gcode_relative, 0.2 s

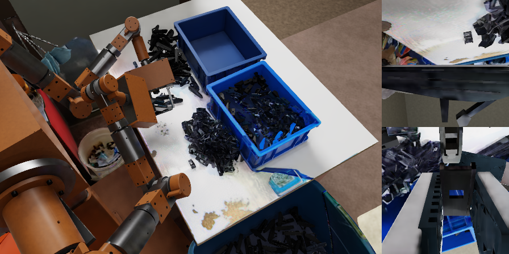R 404 61 150, 68 -4 -73, 34 90 27, 13. L 418 84 94, -22 -79 -58, 91 -38 16, 76. Camera 113 -465 988, 32 40 -86, 78 -63 0

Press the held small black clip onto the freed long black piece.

T1 G91 G1 X3.1 Y-0.2 Z-3.7 A-0.3 B-0.9 C0.1 S6.6
T2 G91 G1 X0.0 Y0.0 Z0.0 A0.0 B0.0 C0.0 S59.9
